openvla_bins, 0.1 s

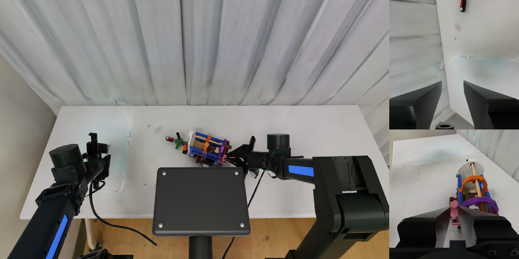R 111 97 779, -81 -1 59, 36 -81 47, 12. L -270 71 706, 10 -30 95, -10 94 31, 31. Camera 852, 0 -52 -85

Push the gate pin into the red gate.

128 128 129 128 128 128 0 128 128 128 128 128 128 94
